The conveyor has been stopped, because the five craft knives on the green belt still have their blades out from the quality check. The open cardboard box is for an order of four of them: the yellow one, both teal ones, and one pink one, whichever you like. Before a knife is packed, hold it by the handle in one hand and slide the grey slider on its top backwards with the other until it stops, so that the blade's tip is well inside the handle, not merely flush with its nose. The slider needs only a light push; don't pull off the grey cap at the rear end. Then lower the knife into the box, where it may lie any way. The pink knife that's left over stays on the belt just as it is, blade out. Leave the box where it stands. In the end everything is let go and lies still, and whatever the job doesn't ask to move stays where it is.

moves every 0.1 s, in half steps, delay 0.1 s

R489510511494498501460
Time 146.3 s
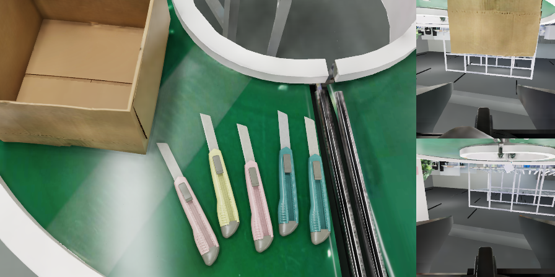C567 R559627244515505599401504515084 L435626259515500599401501515084

R478520522486494499460
R464530538476492500473
R455532551472490501492
R444536562468488501500
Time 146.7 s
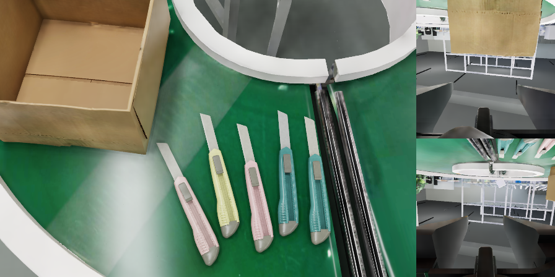C567 R553634249509521597400505508044 L435626259515500599401501515084

R439542569466486501500
R435546573464486504500
R435550571462486504500
R433554569460486504500
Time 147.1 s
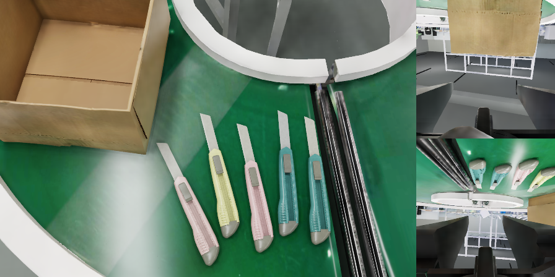C567 R541644261499546589400506496043 L435626259515500599401501515084

R430562565458484502500
R437564553464486502500
R446560540468488501500
R462554522480492502500
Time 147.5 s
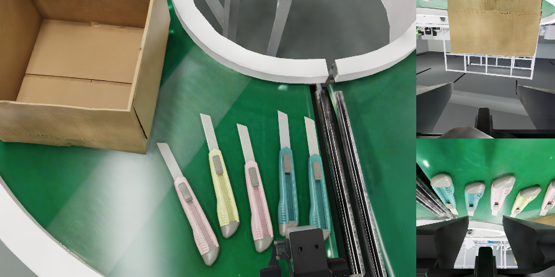C567 R529655274491566574401503485043 L435626259515500599401501515084

R475546511490496503500
R484534506
R488522505
R492510503
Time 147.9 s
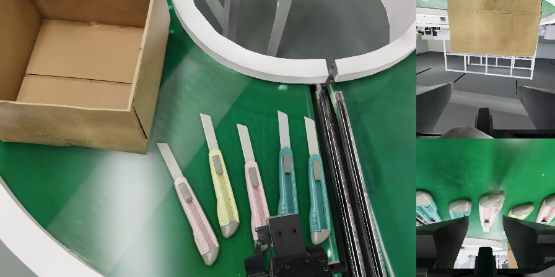C567 R525663276488571569402501483043 L435626259515500599401501515084

R496506500
R498504500
R498504500
R498504500
R498504500
R498504500
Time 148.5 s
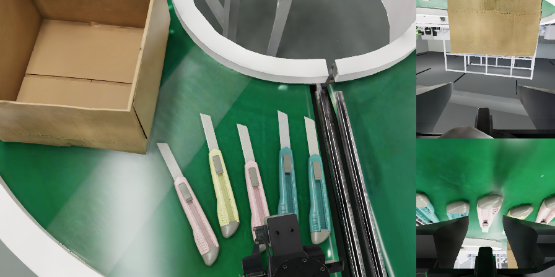C567 R525663276488571569402500482043 L435626259515500599401501515084

hold
hold
hold
hold
R492504503 L504502504493496495460
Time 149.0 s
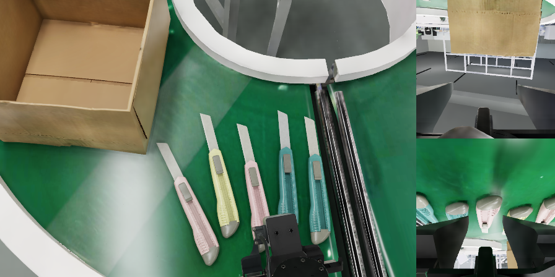C567 R524664276488571569402500483043 L435626259515500599401501515084

R484508506 L509502507487492491460
R486518505 L509502513478484484460
R496524504 L510500517473480477479
R500524502 L514502521469474471491
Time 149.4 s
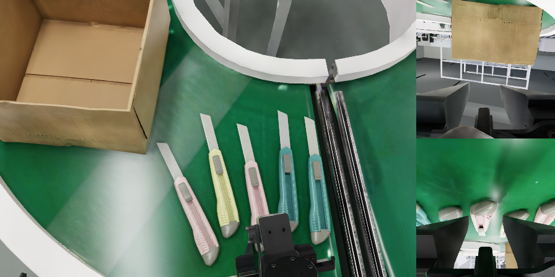C567 R522667277488571569402500482043 L438627260511509599401508510036

R502518502 L516504522465472469500
R500510502 L518508522461470468500
R502506502 L518512522459470468500
R500504502 L520514520459472468500
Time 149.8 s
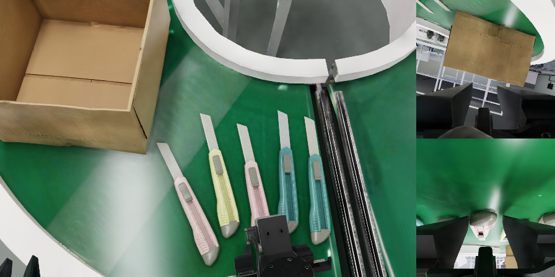C567 R522670277488571569402500482043 L442626265500531595404526491031

R499502506 L520516518459472468500
R497502512 L522516518459472468500
R498502516 L526518517457474468500
R499504514 L526520515457474470500
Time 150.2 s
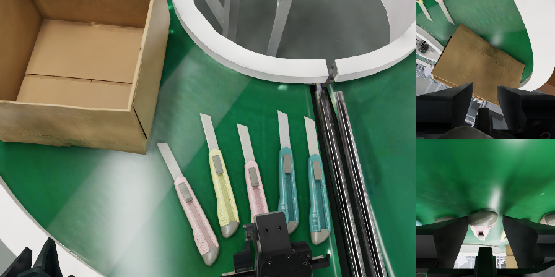C567 R522670279488571570402500483043 L447627270494555583414539467031

R499504510 L524520516455474470500
R501504506 L524518514455474470500
R500504502 L525518513455474470500
R502504500498500498478 L527518511455474470500
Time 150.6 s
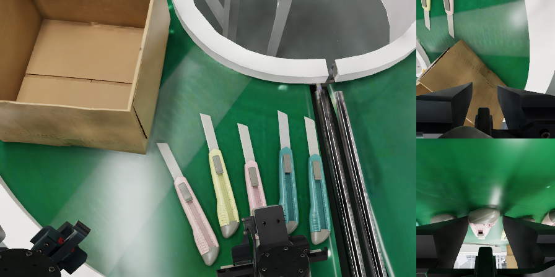C567 R521670281488570570401500483043 L452628274495576564430543444031

R502504498498500498478 L525518512455474472500
R502504498498500498486 L525518512455474472500
R502504498498500498486 L525518512455474472500
R502498496498500500486 L527518511455474470500
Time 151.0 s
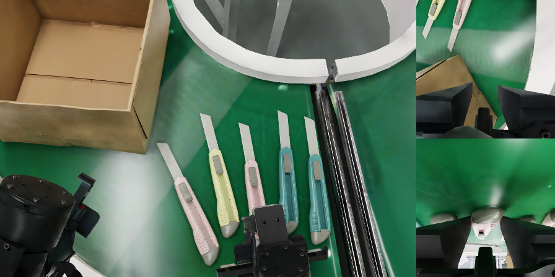C567 R521670281489570570401501483036 L458630278503591542448538423031

R502492496 L527516511453474471500
R503472494500498498490 L527516509453474473500
R503452494 L527516507453476473500
R501446494509486487490 L525516506457478476500
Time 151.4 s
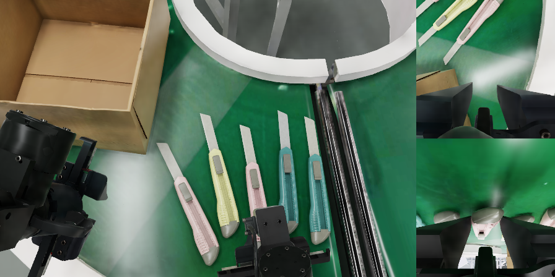C567 R522667280489572569401501483036 L463631283518597519468524408031

R501454492515476474490 L521514504462480480500
R499466488520470464490 L516512500468484485500
R499468490522466460490 L512512501473488487500
R497468494526464459490 L508512497479492492500
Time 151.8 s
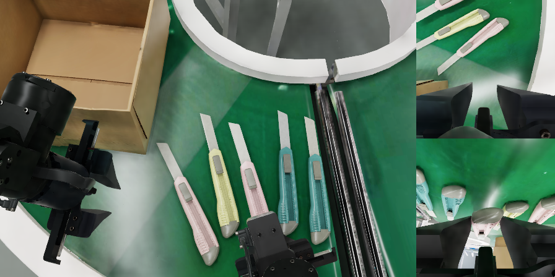C567 R522660277489567573407518469036 L467631285530595504481510402031

R498468496528464461490 L504514496483494496500
R494470497528464461490 L502512496488496499500
R492468497528464461490 L498512496490496501500
R488468499530462463490 L497512494492498503500
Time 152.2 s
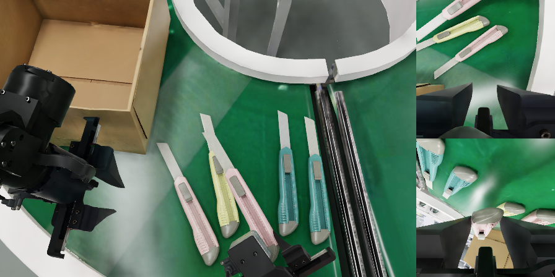C567 R521656275487559579424546454036 L468632286534594500484505401031

R486468501532462463490 L497512494492498503500
R478468502537462466490 L497512494492498503500
R472466505539462468490 L498508496
R467464507539462472490 L498504498
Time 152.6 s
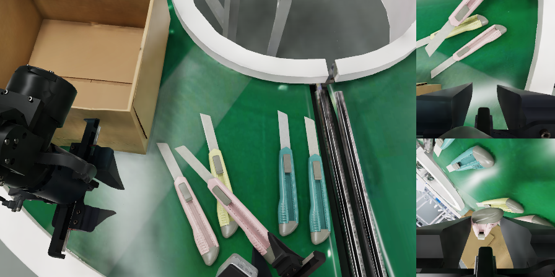C567 R520653274481548586449570450036 L468633285533594497485503401031

R463464510542462474490
R457464510544460475490
R455464513546460479490
R451462515548460481490
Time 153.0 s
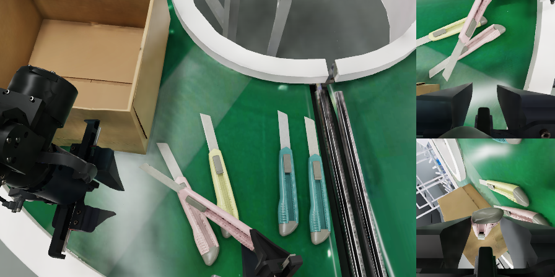C567 R513650275467533589474587458036 L468633285533594497485502401031

R451460515548462481490
R455460513545466485490
R461464510539470488490
R468472505531476489490
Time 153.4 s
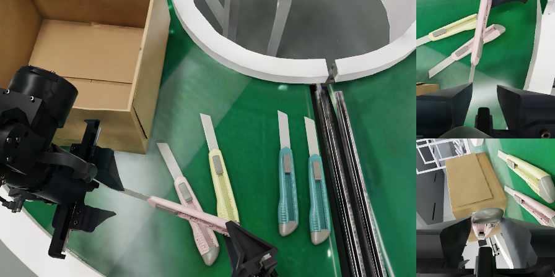C567 R505647278450516585492597478036 L468633285533594497485502401031

R474478505525480491490
R484484502518486494490
R490486499512490497490
R494488499508494499490
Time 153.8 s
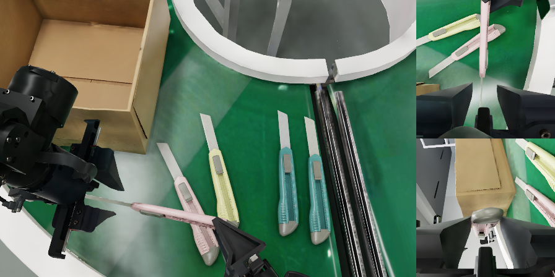C567 R501644279442508581499599490036 L468633285533594497485502401031

R496492498
R498494498
R498494498
R500494498
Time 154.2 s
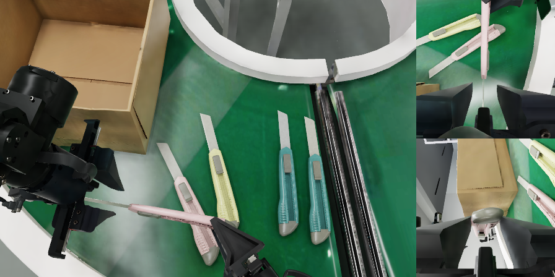C567 R501644279441507580500600492036 L468633285533594497485502401031

R500494498
R500494500
hold
hold
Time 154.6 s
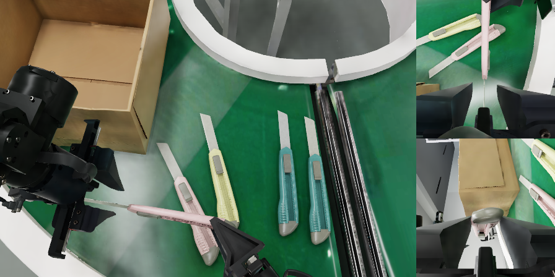C567 R501643279440506580500600493036 L468633285533594497485502401031

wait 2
L508522501
L516542502498500502500
L520546502
L518540502
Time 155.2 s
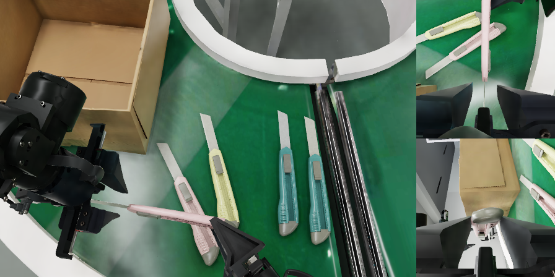C567 R501643279440506580500600493036 L469637285532595496485500401031

L512526503
L508518501
L504510500500500502480
L502506500500500502480
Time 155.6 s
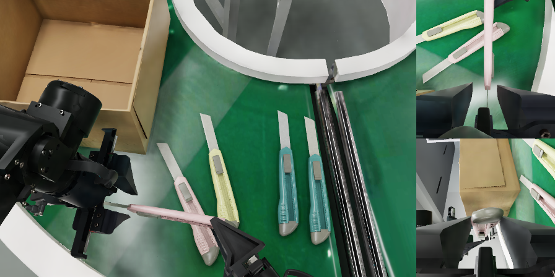C567 R501643279440506580500600493036 L471642286532595496485501401026

L502504500500500502489
hold
hold
hold
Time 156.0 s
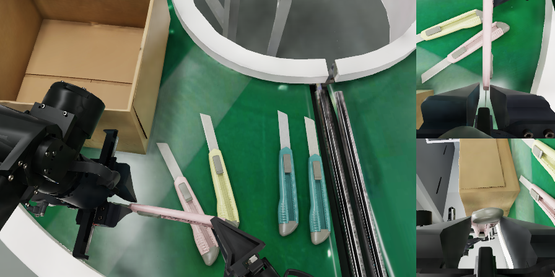C567 R501643279440506580500600492035 L471642285531595496485500401011

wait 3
R498500498 L506500497
R496500498 L512500497500502498500
R494500497500498500490 L525498493500502496500
R492498497 L533498493499502494500
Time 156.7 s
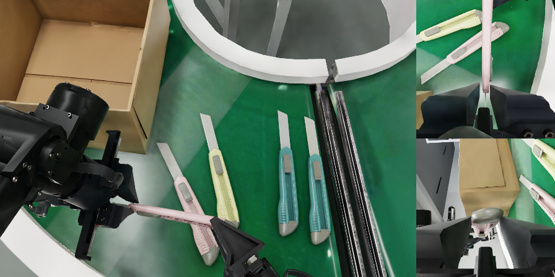C567 R501643279440506580500600492035 L472642285530595496485500401011

R489498495500494500490 L547494491499502492500
R487498493500492500490 L555494490497502488500
R483498492500490500490 L563490488497502486500
R481498490500490500490 L563488490499502486500
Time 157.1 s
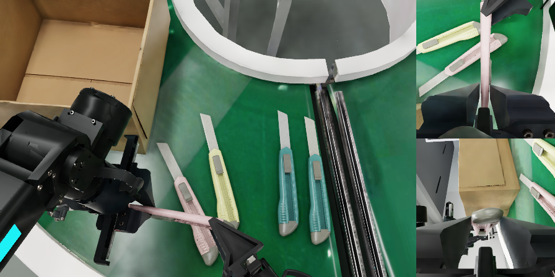C567 R500643279440506579500600492035 L479643283531595495484500401011

R479498488500488500490 L567486489499504486500
R475498487500486500490 L575486486498506482500
R468498483500482500490 L584484479496506478500
R464498482500480500490 L590480479496506476500
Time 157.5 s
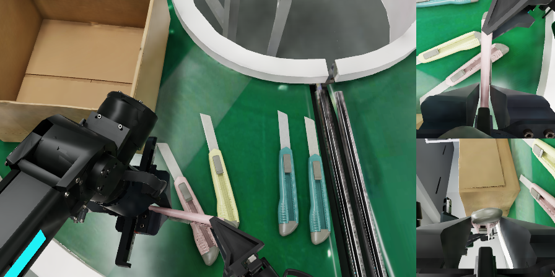C567 R500643279440506580500600492035 L485643283530595495484500401012

R460496480500478500490 L594478478495508474500
R455496476502474500490 L602476474495510470500
R451494473502472502490 L606474471495510468500
R447492469502470502490 L610472471495512466500
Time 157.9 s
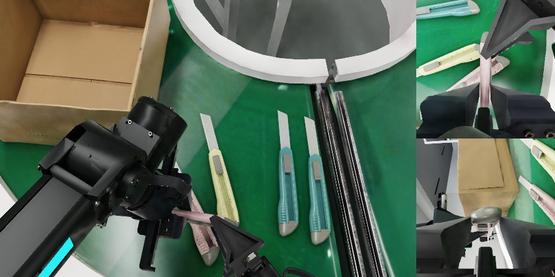C567 R501643279441507580500600491035 L492643282530595496485501401012

R447492469502470502490 L606472471495512466500
R442492466502466502490 L605470467492514465500
R440490464502466502490 L599468468492514463500
R436490462504464502490 L595468466492516461500
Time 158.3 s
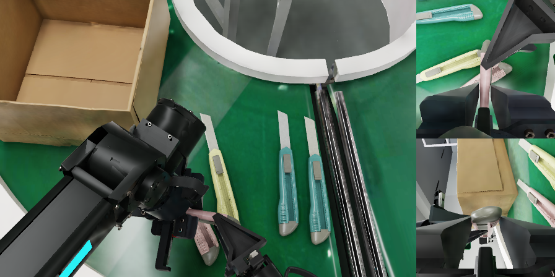C567 R502644280442508581500600490035 L496644283529596497486501401013

R436488462504464502490 L593468464492516461500
R436488462504464502490 L593466464492516461500
R436488462504464502490 L593466464492516461500
R436488462504464502490 L593466464492516461500
R436488462504464502490 L593466464492516461500
R434488462504464504490 L593468464492516461500
R451490469504472504490 L565476471495512470495
R465492475504480502490 L540484478496508480490
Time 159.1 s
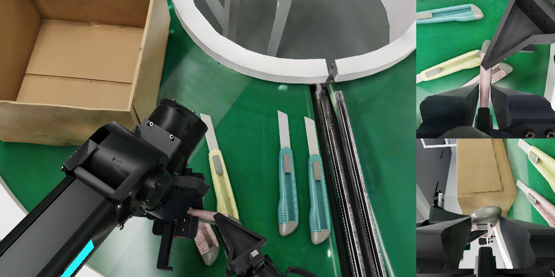C567 R502644280443508581500600490035 L496644283529596497486501401013

R478494482504486502490 L520490484497504488490
R489496489504494502490 L503496490498502496490
R491496491504496502519 L501498494500502498490
R493496495502498502519 L502498496
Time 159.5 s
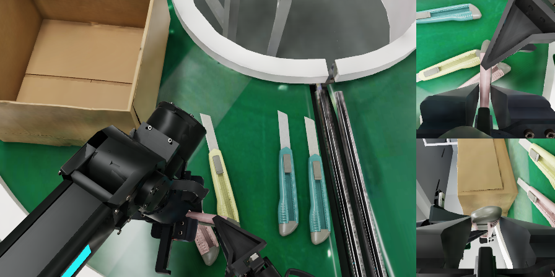C567 R501644279441507581500600491037 L495644282529596497486501401012

R500496496502498502513 L500496498500500498504
R508504499 L496494498
R521504492 L484486504504500498500
R535504484 L471480509508500497500
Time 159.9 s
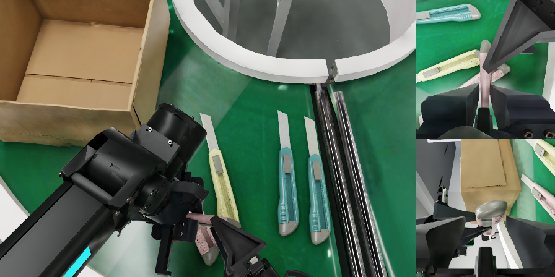C567 R501643278440505580499600493052 L495644281529596498486502401012

R549504485493508507500 L458462524516500498500
R557506488487514513500 L455448537524500500500
R558510496478524524500 L449430551534500501500
R554512501471530531500 L446414562540498500500
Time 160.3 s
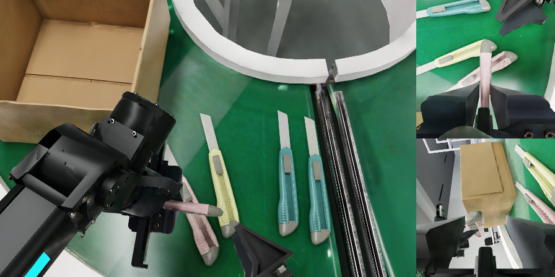C567 R510643275444506583493599487052 L488637286529595508488512401012

R555516506467534535500 L445408572544496500500
R555520508465536536500 L447408574544496500500
R551524511465536536500 L446420584544498502500
R549524509465536536500 L445430592544500502500
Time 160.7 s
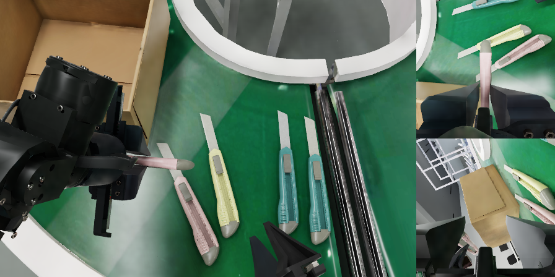C567 R519644276459512591468591474052 L477621299529590533492537407012

R549524509465536536500 L444446602542500500500
R549522509465536536500 L447456608540500500500
R547524509465536536500 L449472614536502498500
R545526509465536536500 L451480615534504499500
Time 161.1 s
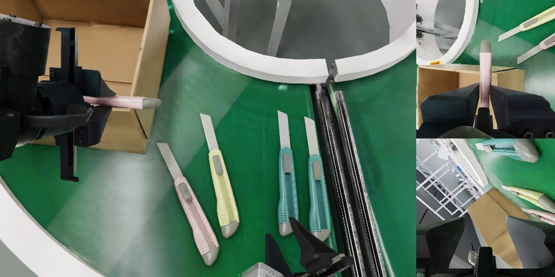C567 R527647278475523594442575466052 L466613317528579554494558418012

R545526509463536536500 L455488615532504499500
R545526507463536536500 L457492615530504499500
R545528506465534536500 L459500615528504497500
R543528504465534536500 L457508613528504497500
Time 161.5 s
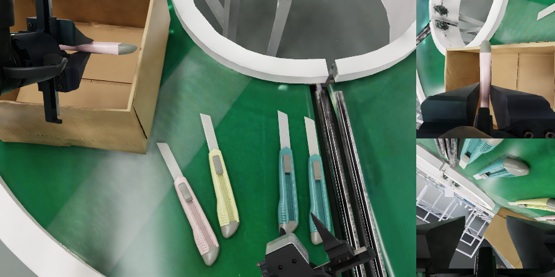C567 R534650281488539591420551468052 L456614339528569566495570429012

R543526506465536536500 L459524607522506498500
R541524506465536536500 L464532602518506500500
R541528504465536534500 L475562575506506501500
R540530502465534534500 L487588548496504502500
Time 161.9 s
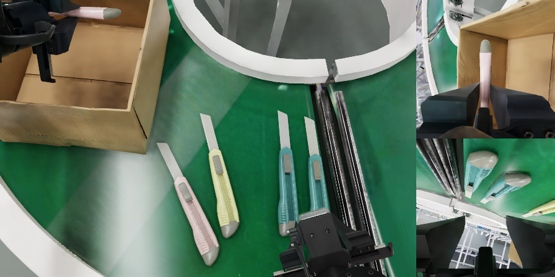C567 R542653283496555583405525479052 L448622358529563573496576436012

R532530501469530531500 L498602524488504501500
R526528501473526529500 L503606514484504502500
R512534501482516518500 L505594508486504501500
R504538500489510511500 L504586502486504501500
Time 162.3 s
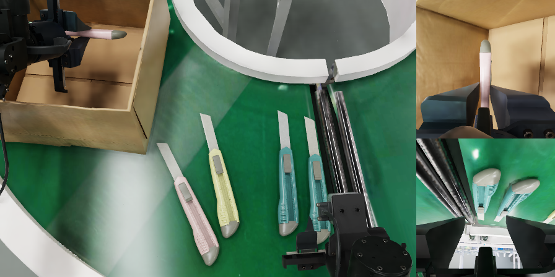C567 R547658284499569573400504495052 L446644362528571565495569428012

R498532500494504505500 L504568502490504501500
R496520504 L502556502492504501500
R498508504 L502540504496504500500
L504530504498504500500
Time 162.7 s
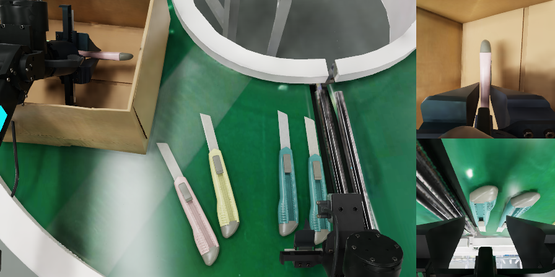C567 R547663284498572570400499498052 L446658362528576558495562422012

L504518504
L502510504500504500500
L503502506
L504502504
